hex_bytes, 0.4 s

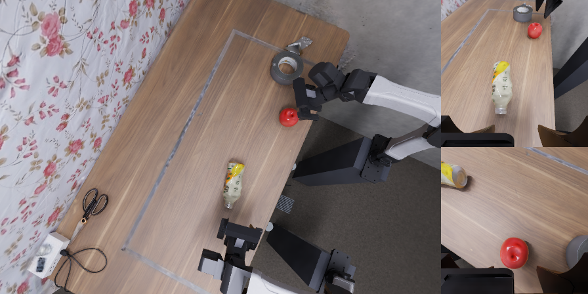R 301 867 305, -52 85 -5, -8 1 100, 74. L 62 849 -109, 20 64 74, 97 -2 -26, 74. Camera 987, 0 98 18, 100 0 0

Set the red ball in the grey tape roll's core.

7D07DB98D8157F48000028038047FB800800800000
